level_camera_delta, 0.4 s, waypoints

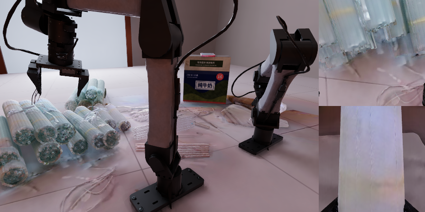R 521 343 831, 48 82 31, 58 -3 -81, 45. L -281 142 512, -27 95 14, 90 20 39, 93. Camera 383, 0 34 94, 100 0 0

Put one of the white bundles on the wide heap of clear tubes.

R500498501502499500455 L500500500500500500501
